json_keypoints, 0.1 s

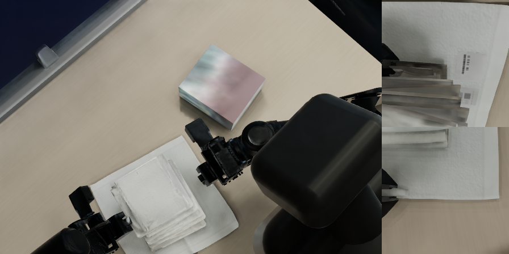R 219 23 20, 4 17 -98, -21 -96 -18, 9. L 273 248 21, -11 -49 -87, -18 -85 50, 0. Camera 128 177 1209, 19 -18 -97, -69 -72 0
{"right": {"points": [214.8, 2.3, 137.9, 222.4, 37.1, 22.3, 216.4, 8.9, 17.2]}, "left": {"points": [286.0, 306.2, 124.8, 271.1, 239.4, 25.7, 274.7, 256.4, 15.7]}}

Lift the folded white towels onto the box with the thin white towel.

{"right": {"points": [214.5, 1.7, 137.0, 220.9, 31.9, 20.6, 216.7, 12.6, 17.1]}, "left": {"points": [284.0, 295.6, 126.5, 269.1, 228.5, 27.6, 272.8, 245.4, 17.6]}}
